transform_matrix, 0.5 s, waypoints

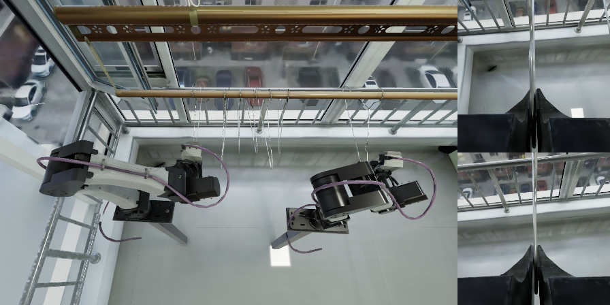R 194 -466 87, 97 0 -24, -1 -100 -2, 2. L 167 137 90, 92 2 -39, 0 -100 -6, 2. Camera -184 -8 857, 46 3 -89, 6 -100 0
right matrix: 0.237 -0.005 0.971 0.194 -0.025 -1.000 0.001 -0.466 0.971 -0.025 -0.237 0.087; gripper: 0.002
left matrix: 0.389 -0.002 0.921 0.167 -0.054 -0.998 0.021 0.137 0.920 -0.058 -0.388 0.090; gripper: 0.002

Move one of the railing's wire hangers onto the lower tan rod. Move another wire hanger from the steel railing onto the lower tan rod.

right matrix: 0.226 -0.013 0.974 0.201 0.034 -0.999 -0.021 -0.480 0.973 0.038 -0.226 0.074; gripper: 0.000
left matrix: 0.391 -0.005 0.920 0.171 -0.029 -1.000 0.007 0.129 0.920 -0.029 -0.391 0.070; gripper: 0.000
